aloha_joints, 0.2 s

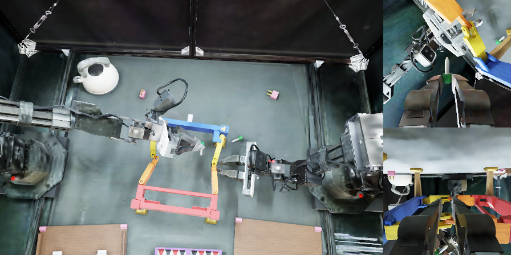R joints 2 16 69 9 -70 1, 11 -92 71, 10 96 -26, -99 11 1, 11. L joints 10 3 37 30 -22 -73, 39 -34 192, -2 -94 -33, 67 23 -71, 12. Camera -184 -12 924, 35 0 -94, 4 -100 1
[0.173, 0.051, 0.644, 0.519, -0.392, -1.276, 0.19, 0.039, 0.272, 1.202, 0.162, -1.226, 0.011, 0.18]

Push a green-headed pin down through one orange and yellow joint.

[0.156, 0.056, 0.612, 0.557, -0.426, -1.278, 0.00, 0.033, 0.284, 1.194, 0.159, -1.218, 0.005, 0.17]
